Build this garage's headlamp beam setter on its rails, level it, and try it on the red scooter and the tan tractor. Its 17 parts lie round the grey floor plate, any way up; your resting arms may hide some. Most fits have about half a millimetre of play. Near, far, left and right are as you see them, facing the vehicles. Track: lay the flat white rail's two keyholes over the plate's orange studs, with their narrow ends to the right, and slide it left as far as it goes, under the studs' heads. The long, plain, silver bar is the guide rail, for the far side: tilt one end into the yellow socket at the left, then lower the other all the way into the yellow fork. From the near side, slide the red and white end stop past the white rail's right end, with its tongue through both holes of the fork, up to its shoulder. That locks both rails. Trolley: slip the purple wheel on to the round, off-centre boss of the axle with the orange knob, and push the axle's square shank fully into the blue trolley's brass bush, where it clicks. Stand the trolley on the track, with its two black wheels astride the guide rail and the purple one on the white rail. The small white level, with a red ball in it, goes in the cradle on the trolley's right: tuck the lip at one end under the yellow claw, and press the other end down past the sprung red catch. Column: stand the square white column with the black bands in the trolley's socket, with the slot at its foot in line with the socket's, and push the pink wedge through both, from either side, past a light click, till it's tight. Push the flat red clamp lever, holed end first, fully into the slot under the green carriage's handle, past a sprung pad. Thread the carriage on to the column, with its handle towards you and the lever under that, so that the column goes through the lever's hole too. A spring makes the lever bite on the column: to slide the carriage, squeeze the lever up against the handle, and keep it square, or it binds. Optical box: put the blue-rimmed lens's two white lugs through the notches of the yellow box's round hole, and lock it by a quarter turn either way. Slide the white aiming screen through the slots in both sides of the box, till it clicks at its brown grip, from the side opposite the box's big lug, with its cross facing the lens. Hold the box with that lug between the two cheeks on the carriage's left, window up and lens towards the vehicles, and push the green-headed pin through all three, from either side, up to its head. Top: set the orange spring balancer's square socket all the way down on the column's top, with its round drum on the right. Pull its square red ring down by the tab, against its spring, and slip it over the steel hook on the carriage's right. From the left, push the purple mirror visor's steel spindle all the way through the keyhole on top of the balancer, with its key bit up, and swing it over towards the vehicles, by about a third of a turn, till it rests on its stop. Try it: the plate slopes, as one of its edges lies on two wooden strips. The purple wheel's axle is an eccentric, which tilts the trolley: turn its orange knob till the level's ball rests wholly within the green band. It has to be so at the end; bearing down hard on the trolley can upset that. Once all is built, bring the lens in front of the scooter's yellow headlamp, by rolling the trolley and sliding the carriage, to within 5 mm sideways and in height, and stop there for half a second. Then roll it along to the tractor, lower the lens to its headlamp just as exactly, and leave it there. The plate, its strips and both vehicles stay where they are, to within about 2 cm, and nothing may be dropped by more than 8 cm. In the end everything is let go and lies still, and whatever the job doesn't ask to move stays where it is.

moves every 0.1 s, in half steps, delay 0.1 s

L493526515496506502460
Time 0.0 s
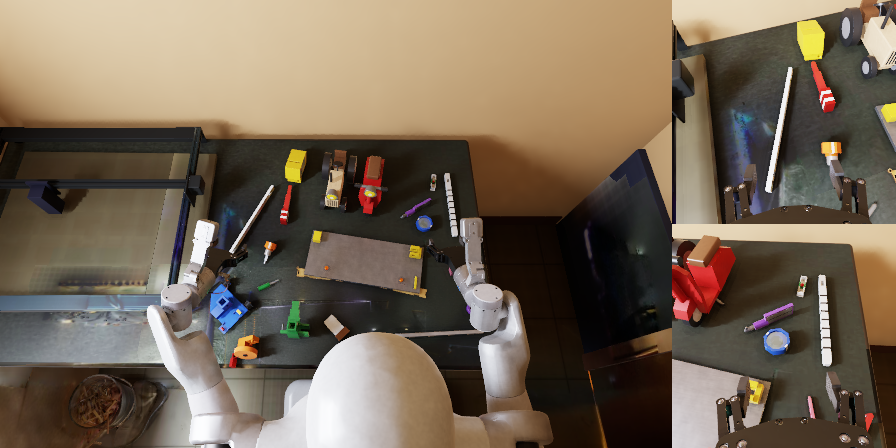C565 R572763365490558581599499512071e595754240 L434764363520558579597500475071e446757245

L487550531490514503460
L487544529490512503462
L487542531492510503481
L491552533492512503492
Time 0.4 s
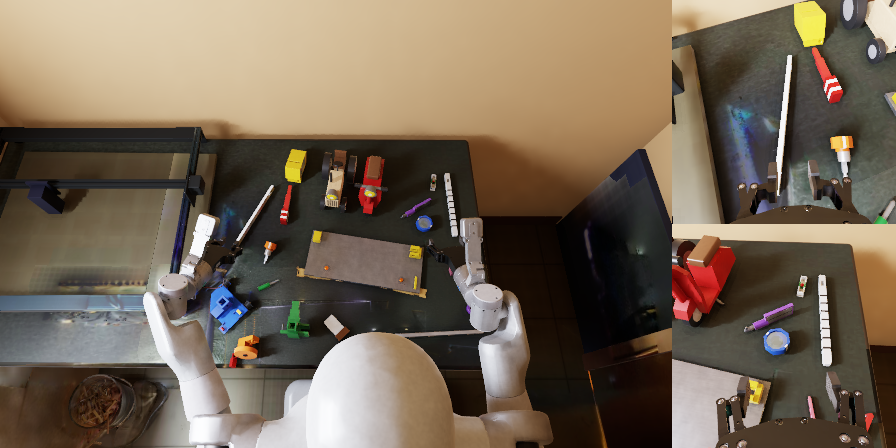C565 R572763365490558581599499512071e595754240 L432772368524563573595500468026e441756250

L489544529494510503500
L496536526494508501500
L500532524494508501500e474488524
L500528524496508502500e474488522
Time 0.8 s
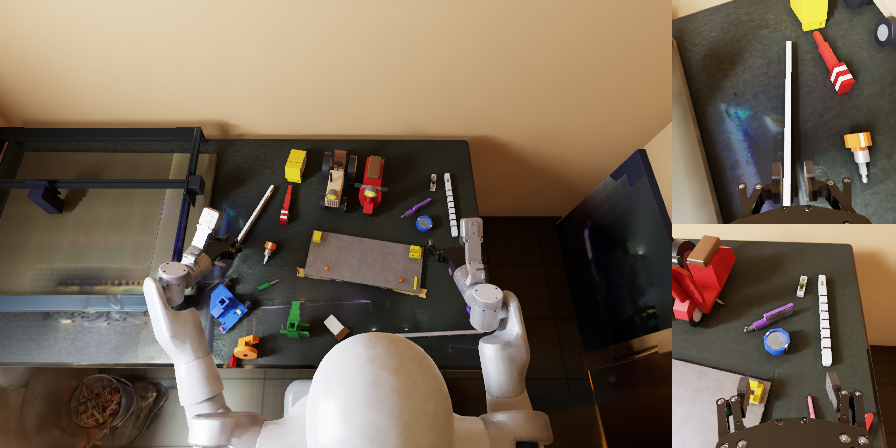C565 R572763365490558581599499512071e595754240 L430780373528567568593500462022e436754255

L498522518496506504500
L501514512
L503510510
L501510510500502500500
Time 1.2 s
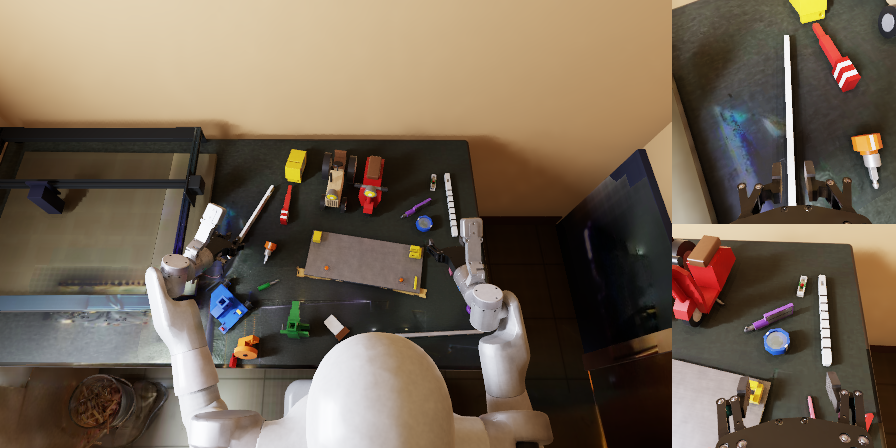C565 R572763365490558581599499512071e595754240 L430784376529569566591500459022e433753259

L503510510498504500500
L505510511
L505508511
L503510508498502502500
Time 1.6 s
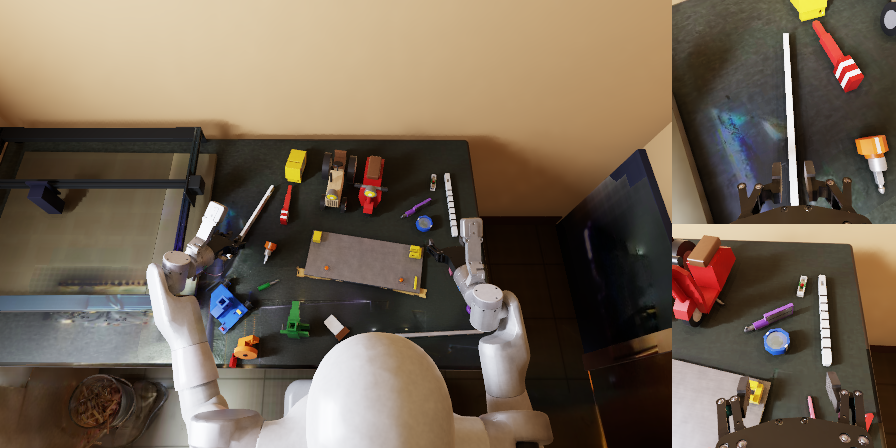C565 R572763365490558581599499512071e595754240 L431786378531570565591500458022e433752261

L503508506e489494505
L504504504
hold
hold
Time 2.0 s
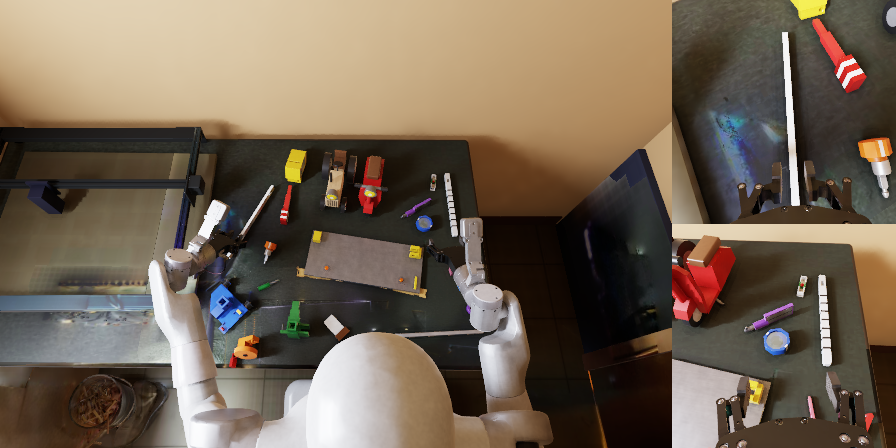C565 R572763365490558581599499512071e595754240 L431788379531571564590500457022e432751262

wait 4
L507514513
L512526523
L516528526
L512522521
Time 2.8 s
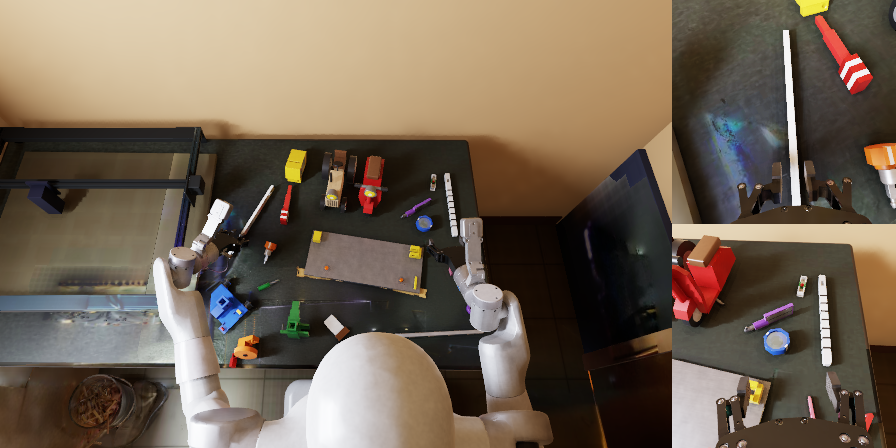C565 R572763365490558581599499512071e595754240 L432791382530571564590500457022e433751264

L510518517
L509514513
L507510511
L505508511
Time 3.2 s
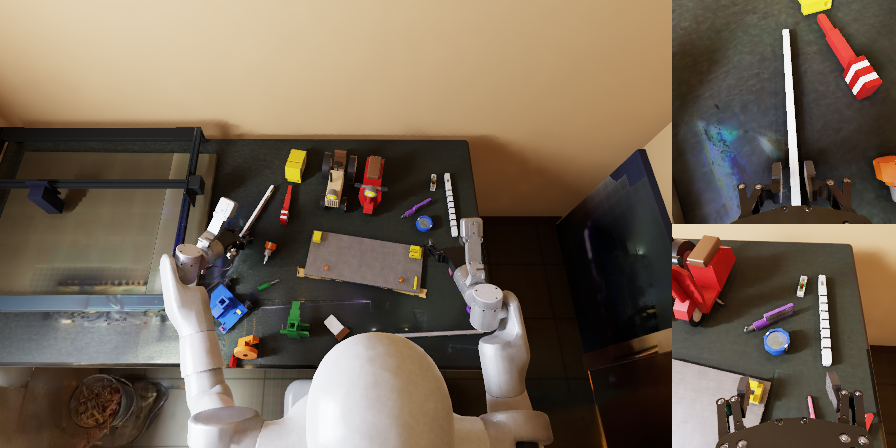C565 R572763365490558581599499512071e595754240 L434795385530571564590500457022e435751267

L505508509
L507508509
L505506507
L504502504
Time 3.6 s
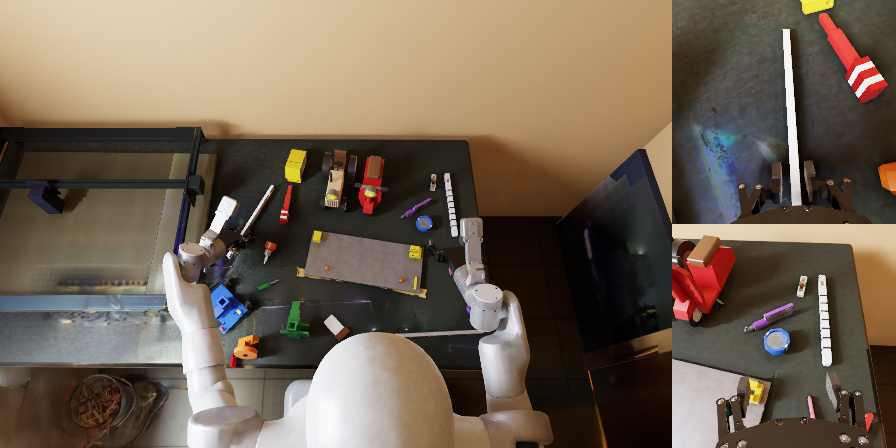C565 R572763365490558581599499512071e595754240 L435797386530571564590500457022e436751268

L502502502
L502502502500502500478
L502504502500502500478
L500502500500500500488
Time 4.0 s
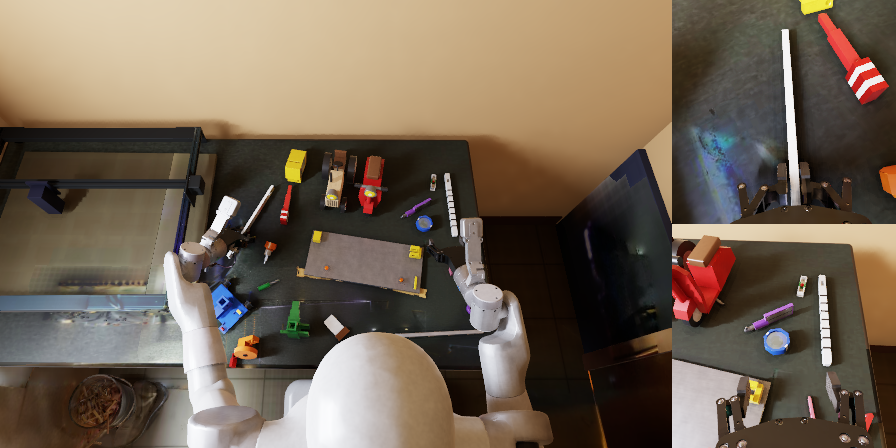C565 R572763365490558581599499512071e595754240 L435797387531571564590500457010e436751269

L500502500500500500493
L500500500500500500493
L500500500500500500493
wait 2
L498466500
L498432500
L498444502
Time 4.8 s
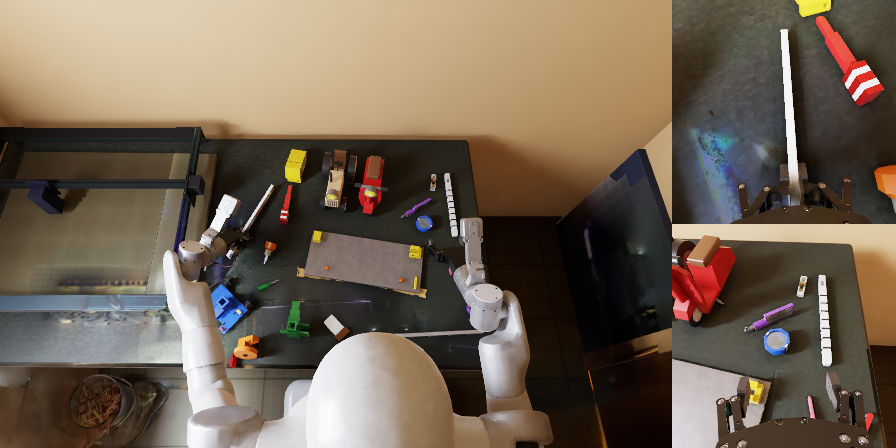C565 R572763365490558581599499512071e595754240 L436794386531571563590498457008e435751269

L500478502
hold
hold
R494500497499504508463 L516472496500508498493
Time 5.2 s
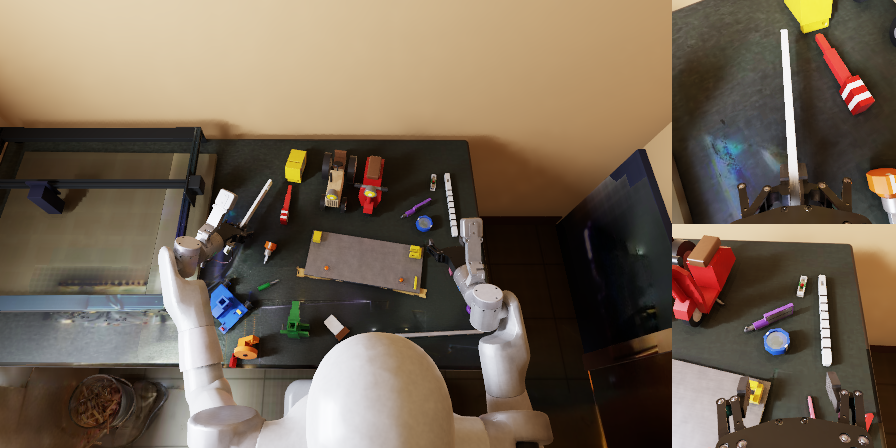C565 R572763365490558581599499512071e594754240 L435789387531571564590500457008e434750269

R486502497500508518463 L533448491498514496493
R482502496500510520474 L533438495500514496493
R482504494498510520493 L539436496501516494493
R481502492498510522500e471506487 L543438492499518494493
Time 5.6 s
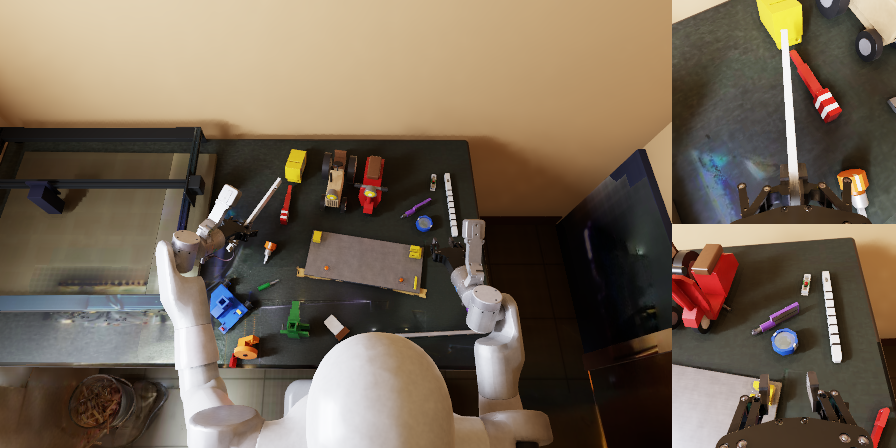C565 R569763365488557581599510507035e589756238 L442780385539570559586496449008e431748270

R481502490500510522500e479502484 L541440494498516496493e463476511
R483502490500510520500 L543444494498516496493e461474510
R479504490498510520500 L545448490498518498493
R479502490500510520500 L549448489498516496493
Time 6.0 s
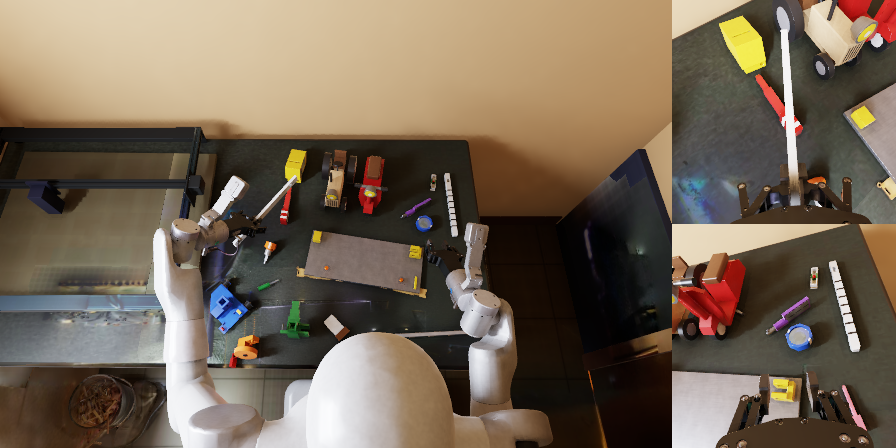C565 R565763363486556582597524501035e583757235 L451769383549570553579491439008e425744273

R477502490500510520500e490498481 L553452489499516494493
R477504488498510522500e500496480 L557456489499518494493e470470517
R477504488498508518500 L555458489498518496493e466466519
R477504488498510518500 L549466487498516500493
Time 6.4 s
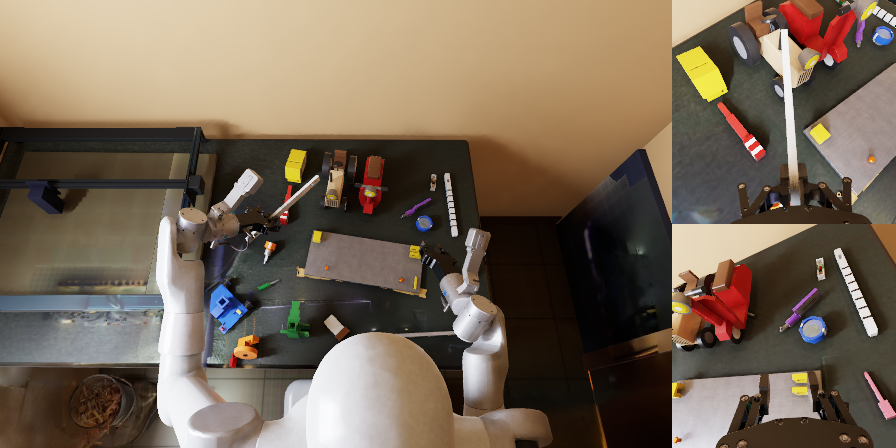C565 R561763362484553583592538494035e579757232 L462760380558568545570486430008e422740276

R471504485500510522500e492496477 L564466486496518496493
R471502485500508522500e506494478 L566468486496518496493
R477506486498508518500 L568474486496518496493e489472527
R475504488498510520500 L570482484494518495493e489470527
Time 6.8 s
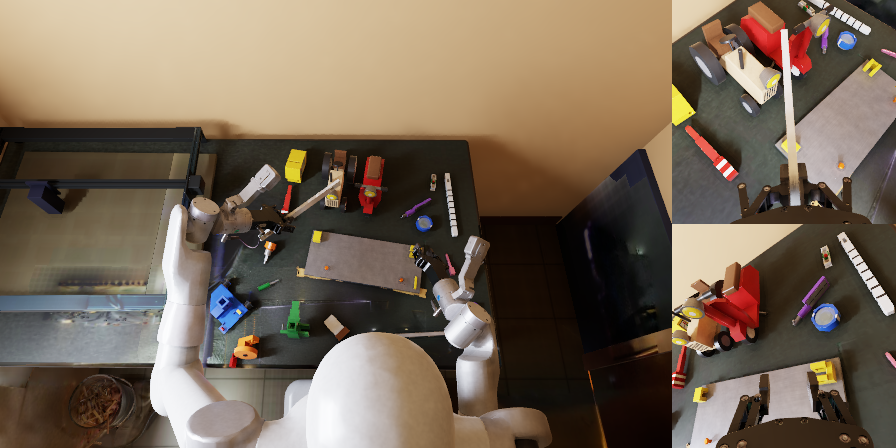C565 R556764359482551584585551487035e576756228 L475754376565568535560482422008e420736281

R471504487498508520500e502494482 L560490486494518499493
R473504487498508520500e516494483 L564494486494518497493
R477506488498508518500 L570498484494518495493
R475504488498508520500 L570502484494518495493e508482527
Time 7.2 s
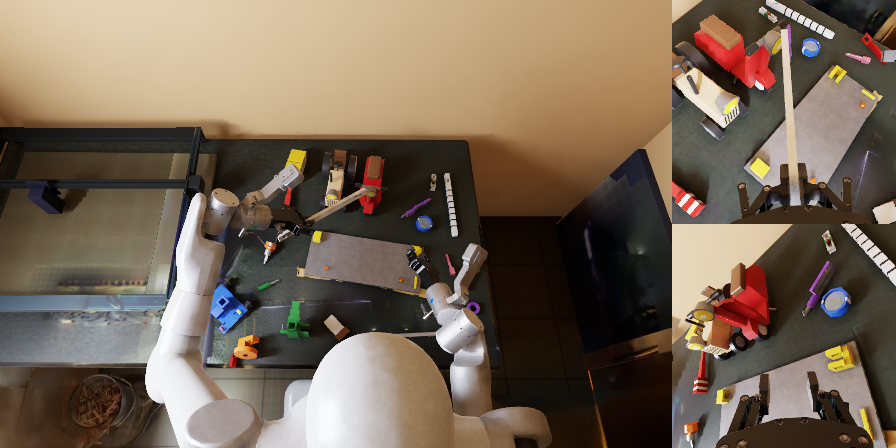C565 R552764358481549585576562481035e576755225 L488753373570568523550478416008e421732286

R473504489500510520500e509494485 L568510486494518497493e505478529
R473504491500510522500e521494488 L561520488496516500493
R475508488498506518500 L564520486494516497493
R479508490498508518500 L564526484494516497493
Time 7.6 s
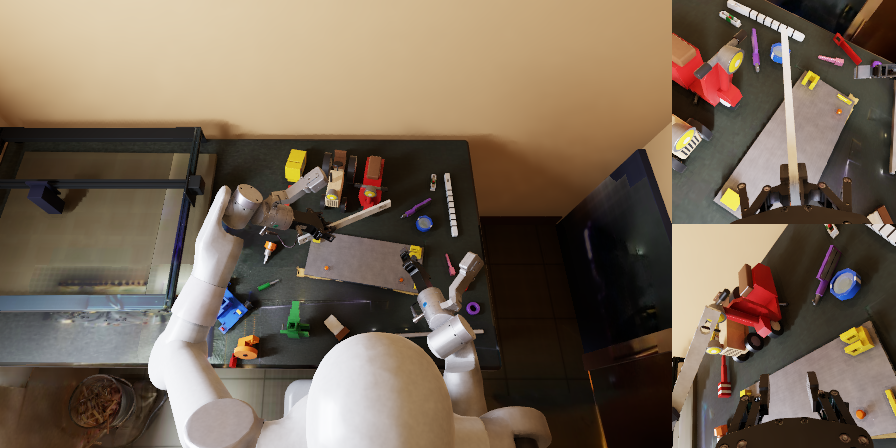C565 R547764356480546587565573477035e576754222 L502756369573567512539473412008e424730292

R476508494498510520500e509496493 L559534488494516499493e521484530
R476508494498510520500e522498498 L557536487492516499493e519480530
R476508496498508520500 L549542491494514501493
R476506498498508522500 L549544489494514499493
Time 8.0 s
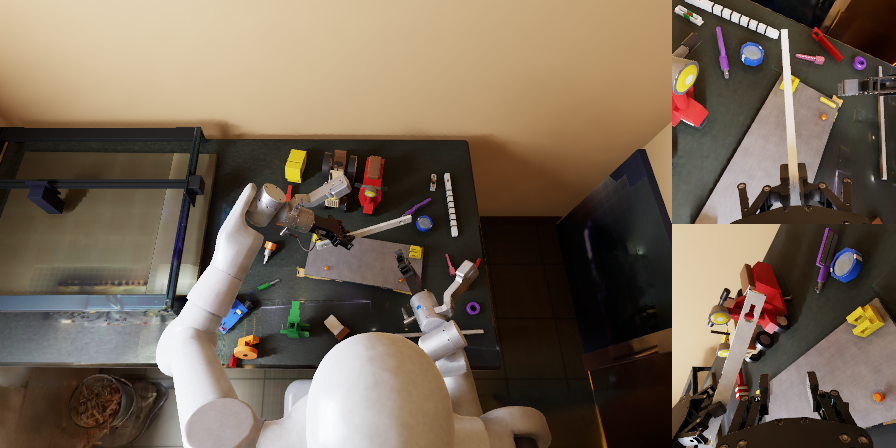C565 R543765355479543588552581472035e576754221 L513763366575566500529468410008e429728297

R480508498498508520500e510500501 L539540490494512499493
R482508500498510520500e520500506 L531532495496508500493e518486520
R484510502498508518500 L524528496498506500493e512482519
R482506504500508518500 L516528498498506502493
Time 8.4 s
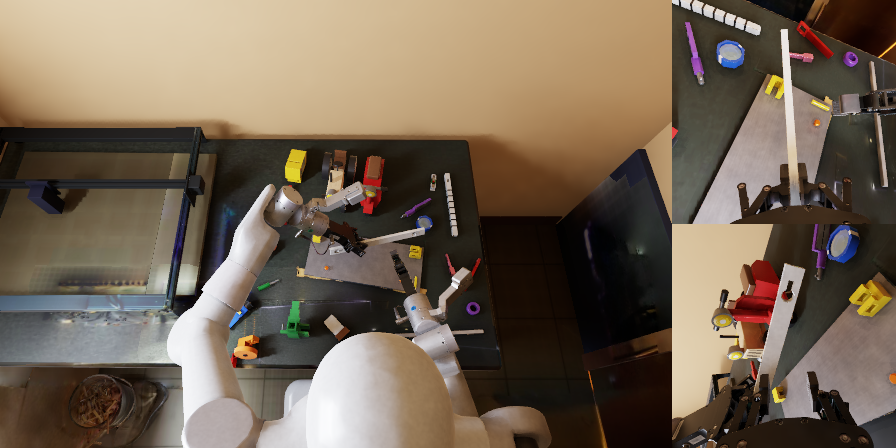C565 R539766355479541589537587468035e577753221 L521770364575566492521464409008e435727300

R490504503499504510500e517502510 L508514501
R487508505499506514500e523504514 L504502500
R489506511500508516500
R487506509498508518500 Le493484507
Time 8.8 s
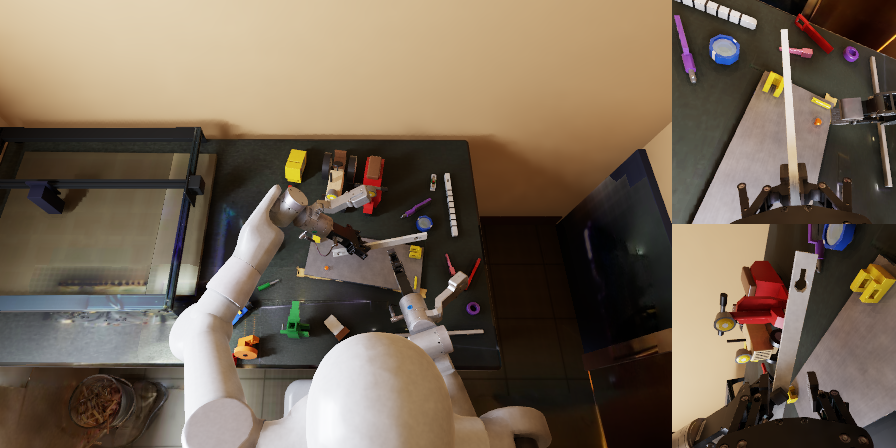C565 R537767356479539590526591466035e578754222 L523773364574566490520464409008e436726302

R491504511498506516500 Le491482509
R495504512501506514500e518504518 L496498504
R499504514501508512500e526504521 L498496504
R495504512501504508500 L500498502
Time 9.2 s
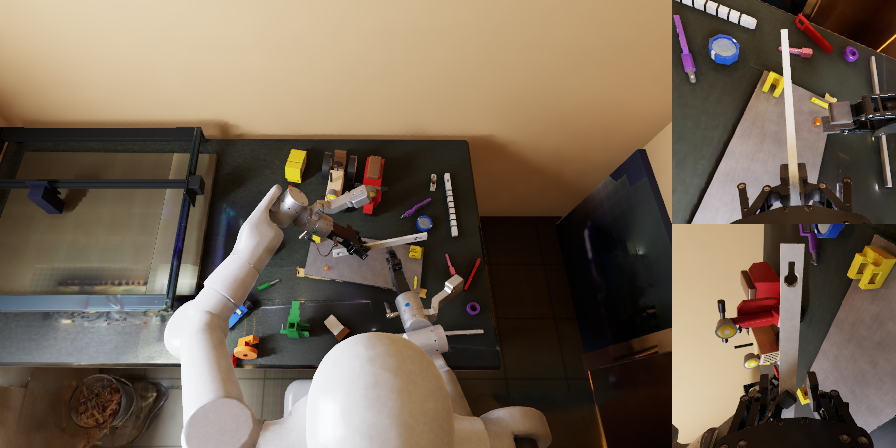C565 R535768358480537591513593465035e576754223 L523773364574566490520463409008e435724303

R493502511501504510500
R495502506499502506500
Re511502509 Le495490506
Re515500507 Le495490506
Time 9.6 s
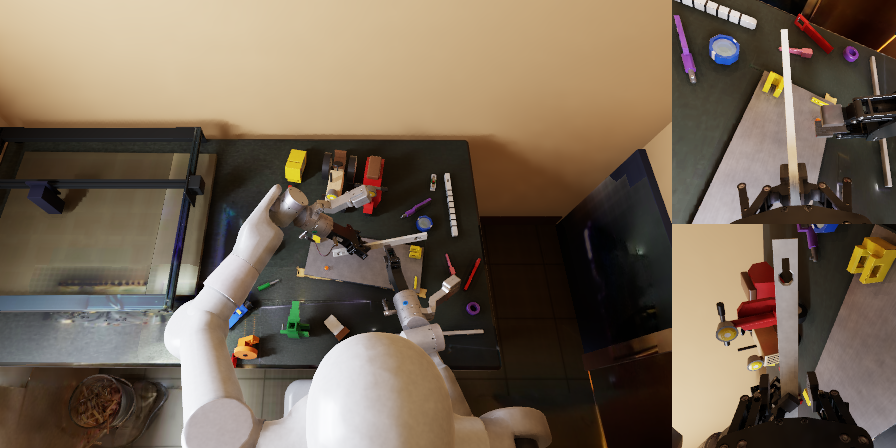C565 R534769359480536591508593465035e577755225 L523773364575566490520463409008e435724303

L498498504
L500498504
hold
hold
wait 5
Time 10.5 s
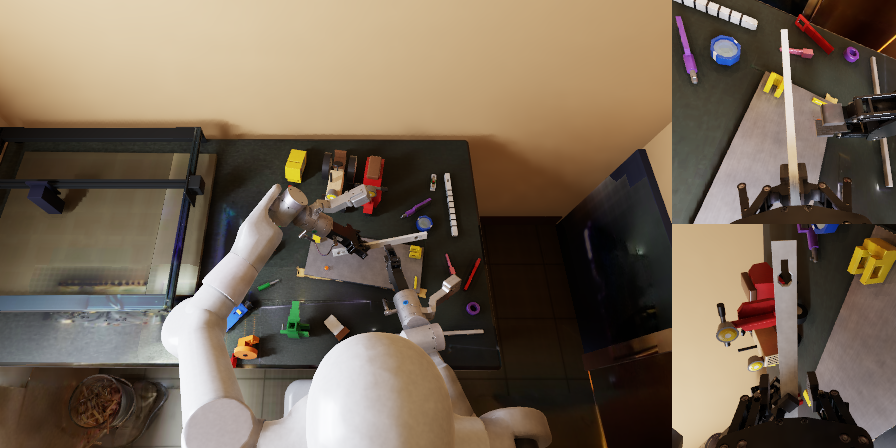C565 R534769360480536591508593465035e579755226 L523773364574566490520464409008e434723303

R499506512
R498512522
R498508518
R498504516e516504524
R498504516e520504526
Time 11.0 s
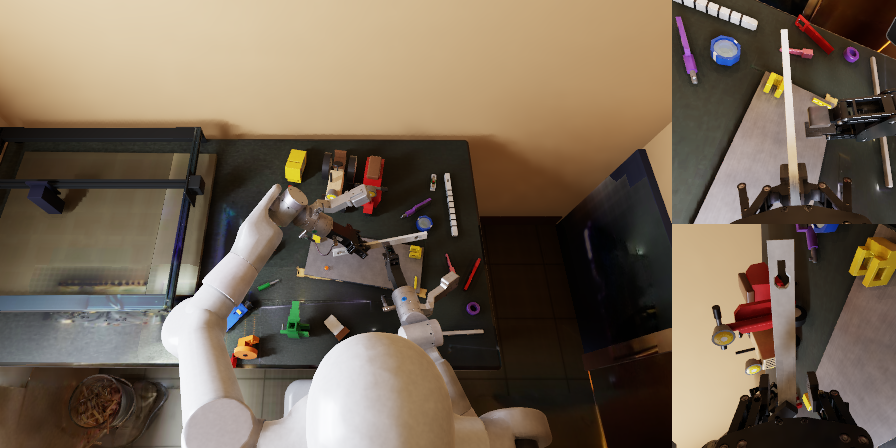C565 R534771362480536591508593464035e579756229 L523773364574566490520464409008e434723303

R498506518
R497504516
R497504514
R495504514
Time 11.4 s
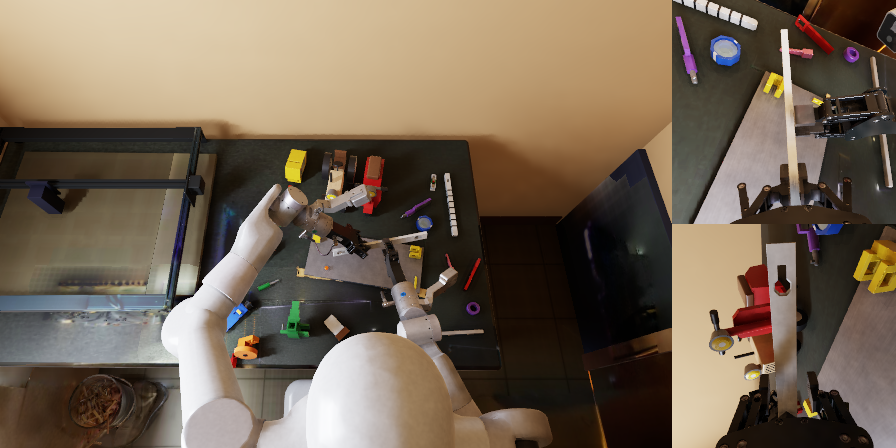C565 R534772365480536591508593465035e581756233 L523773364574566490520464409008e434723303

R497502510e514502517
R497500506e519500516
R500500504500500500466
R500500502500500500466
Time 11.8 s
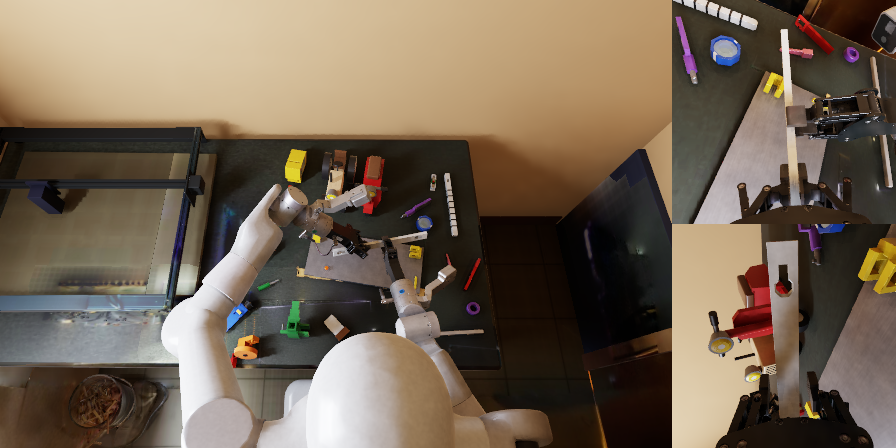C565 R533772367480536591508593465029e582757235 L523773364574566490520464409008e434723303

R500500500500500500478
R500500500500500500482
R500500500500500500482
R500500500500500500482
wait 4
L500500500500500500514
L500500500500500500510
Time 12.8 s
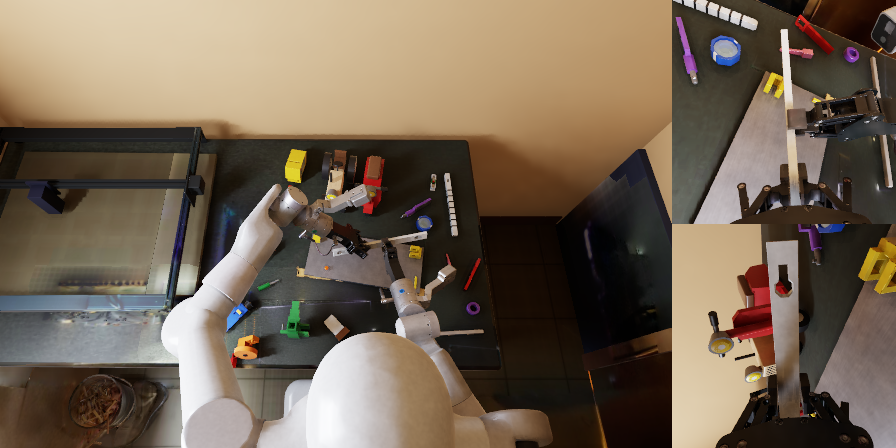C565 R533772367480536591508593465020e582757235 L523773364574566490520464409008e434723303

L500500500500500500508
hold
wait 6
L474476504
L447454507
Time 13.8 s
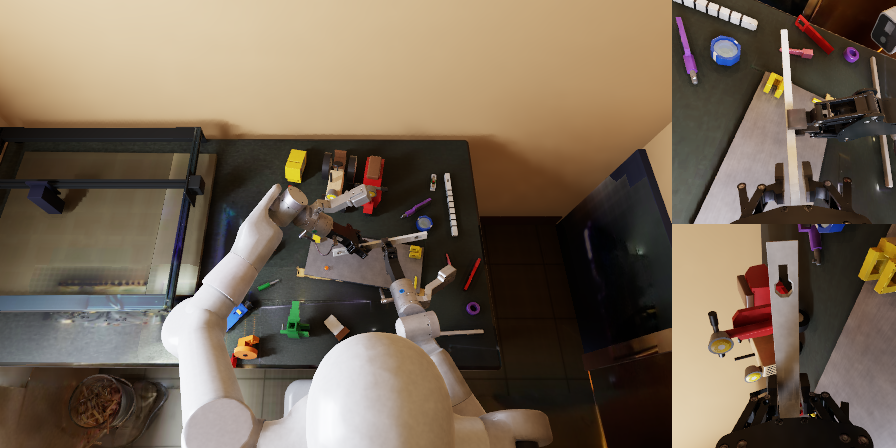C565 R533772367480536591508593464020e582757235 L522772364574566489519464409017e434722303

L457464510
L485486505
hold
hold
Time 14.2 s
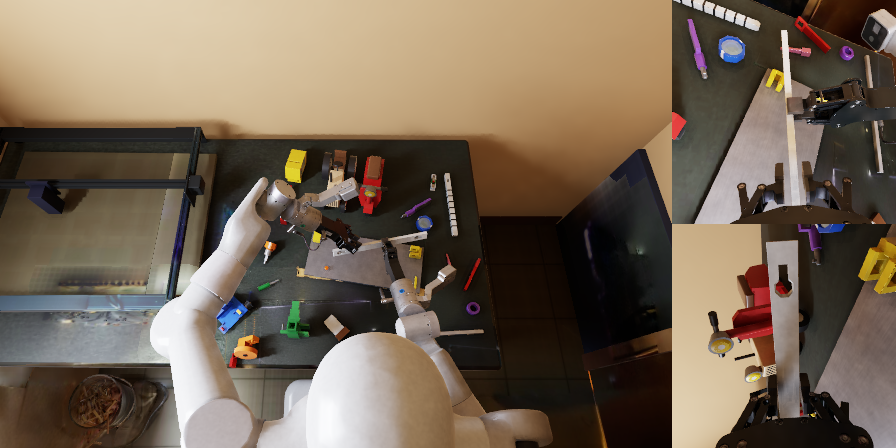C565 R533772367480536591508593464020e582757235 L516767365574566490520464409017e429720303

hold
L481484514506492503500
L459468530512482503500
L457470530512484501500
L468482539510484501500
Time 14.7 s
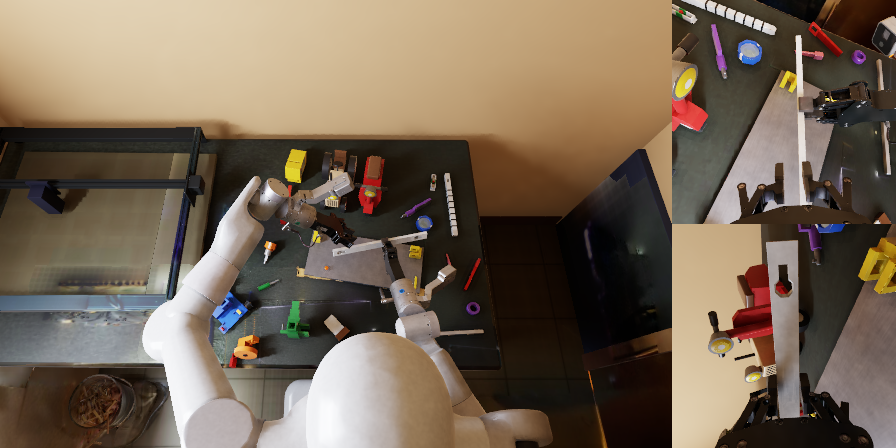C565 R533772367480536591508593464020e582757235 L511763369574567499527469409017e426719301

L473488556510478503500
L477490552508480503500
Re513498507 L481496554506482501500
Re513498507 L482500567506478501500
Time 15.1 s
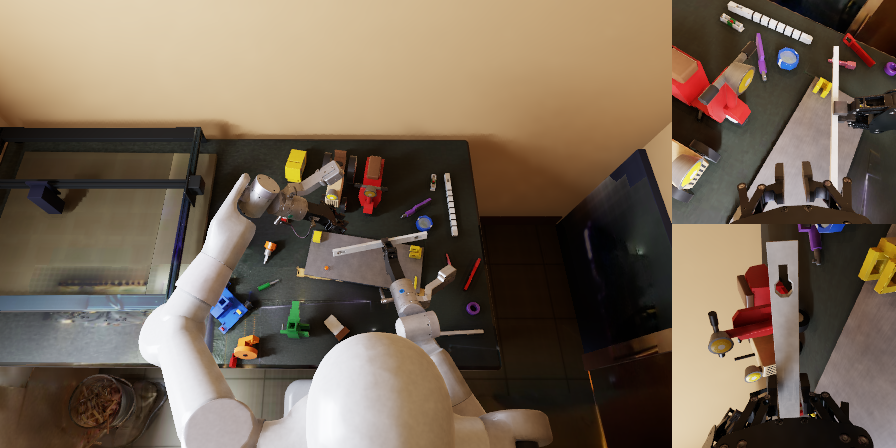C565 R533772367480536591507593464020e583757235 L506761379572568513539476411017e425719300

L486498559506480501500
L488496559506480503500
L485498569506474503500
L489496549504482500500
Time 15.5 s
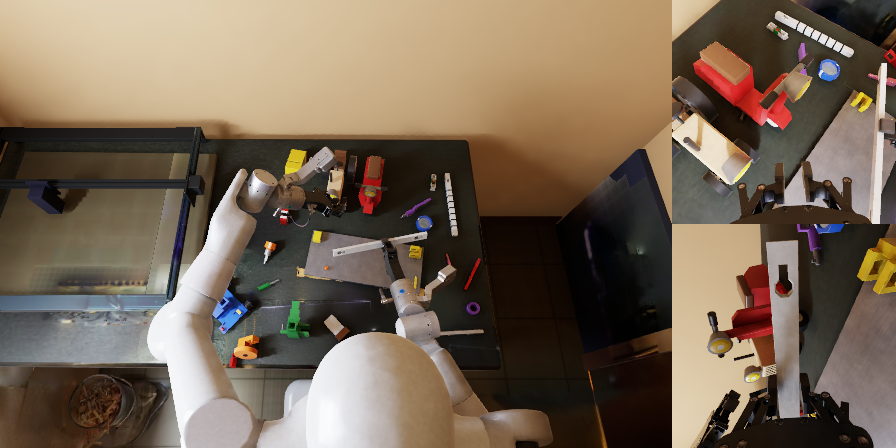C565 R533772367480537591508593464020e584757236 L503761392568568527553480417017e428720302

L490496537500484500500
L486496543500478500500
R490472499511504489490 L493494529502486500500
R480446496524506476490 L499498508
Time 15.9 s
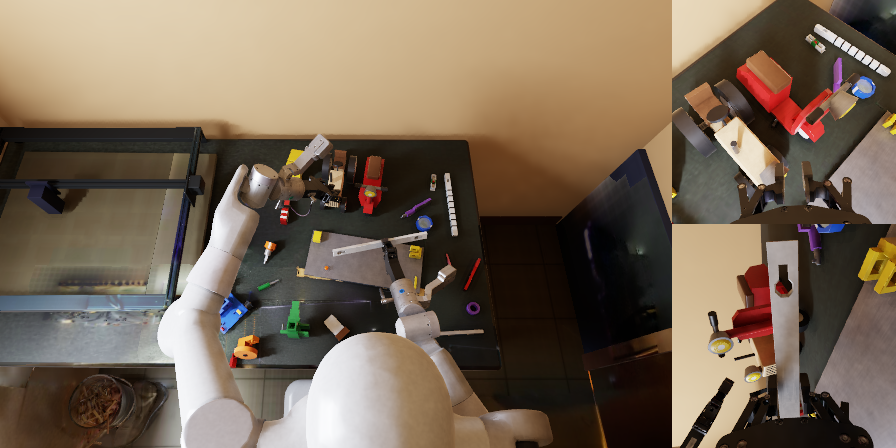C565 R533772367481536592509593466020e584757236 L501760401563568537563482425017e431720303

R470432495527504474490 L498504500
R472434495527504474490 L498504500
R474434496527504474490 L498504500
R472440493527504474490 L498504500
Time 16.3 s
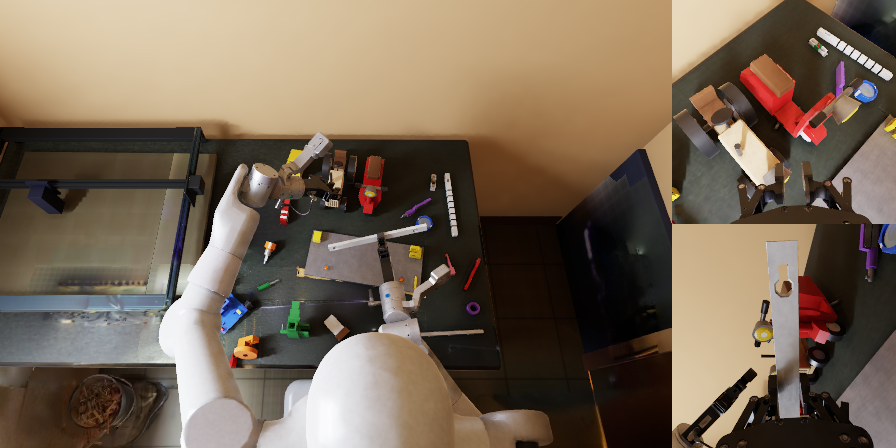C565 R529759366491520598527595483020e582757238 L501759401563568537564482425017e432720304

R476444496527506474490 L498504500
R476448496527506474490e496502524
R478450496527506474490e500502526
R478450496527504472490
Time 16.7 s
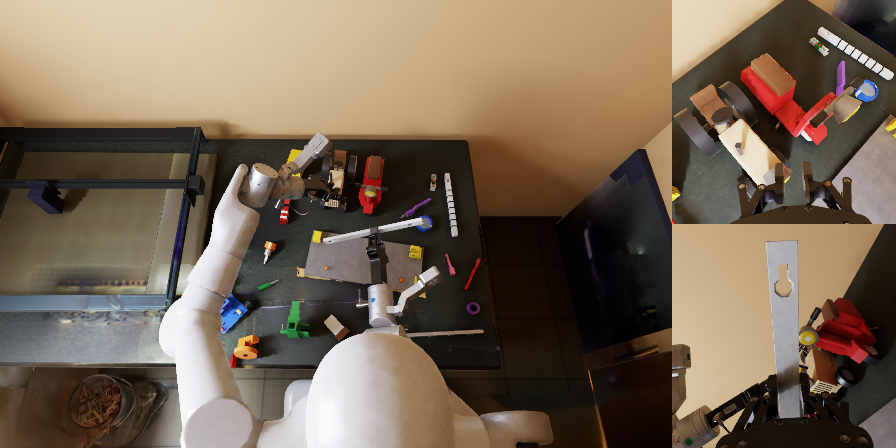C565 R525747365497501600545590500020e580758241 L501759401563568537564482425017e432720303

R480454496527504474490
R482456496529506475490
R482458496529506475490
R482458498527506474490
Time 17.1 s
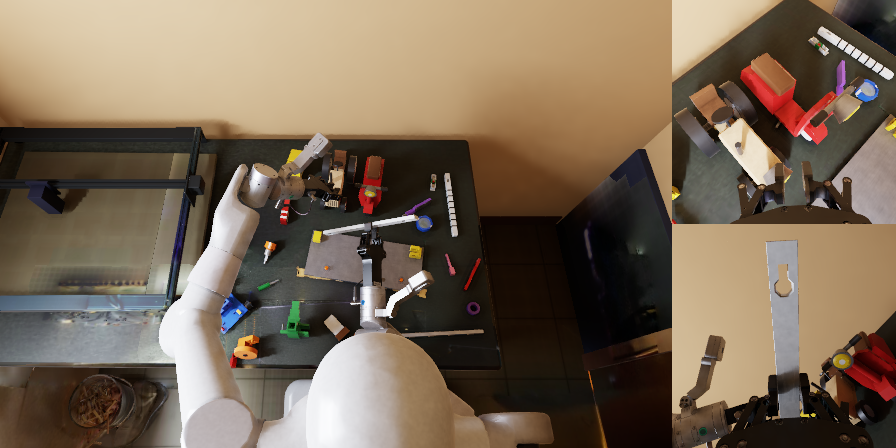C565 R522737364500481598562577515020e580758245 L501760401563568537564482425017e432720303

R484460497527506474490
R486462497527506474490e505498531
R486468497529506475490e509498533
R486466497529506473490
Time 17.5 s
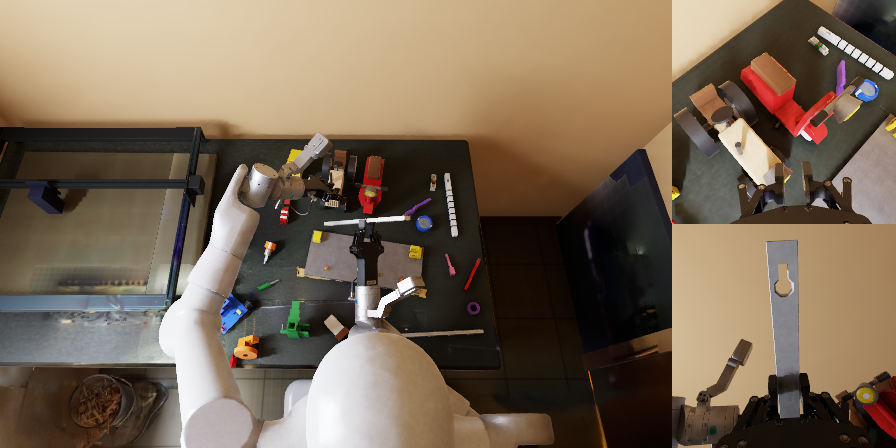C565 R518728363498462592575560526020e579758249 L501760401563568537564482425017e432720303

R488470497527506472490
R490470497529506475490
R494474499529506475490
R494476499529506473490
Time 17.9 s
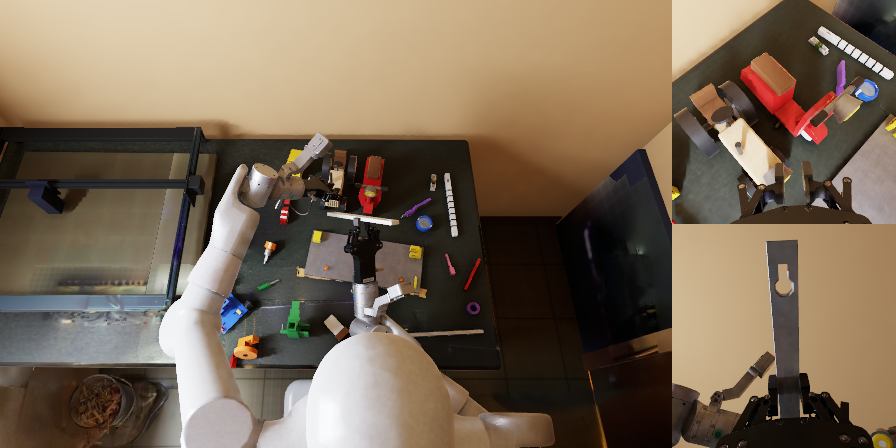C565 R515722362492444583586538534020e580758254 L501760401563568537564482425017e432720303

R494478499529504473490e515494532
R496480500529504475490e517492534
R496480500529506473490
R494482497529504473490
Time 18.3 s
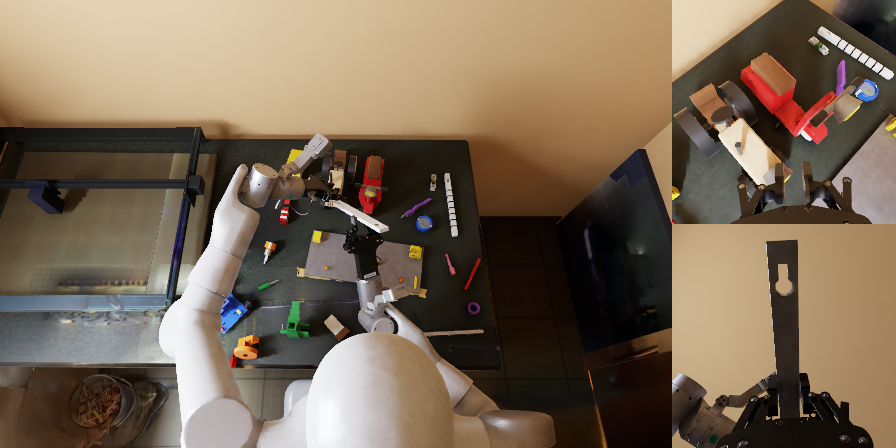C565 R513717360482431570592513537020e582757259 L501760401563568537564482425017e432720303

R502490502515504485490
R502492502515504485490
R496490498524502478490
R502492502518502484490 Le494492501
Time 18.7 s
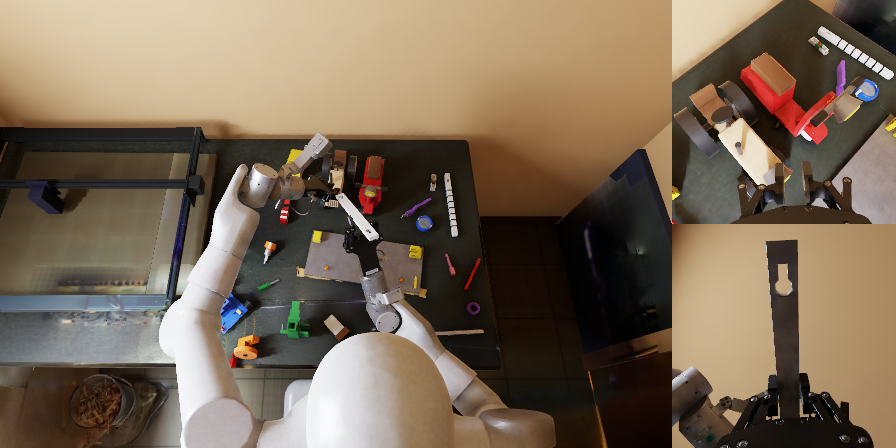C565 R512715359473424559593494536020e583756263 L501760401563568537564482425017e432720303

R504492502518504484490 Le492492501
R498492496524504476490 L496496504
R504494500527504472490 L498494504
R504494502529502473490e529482537 L498496504
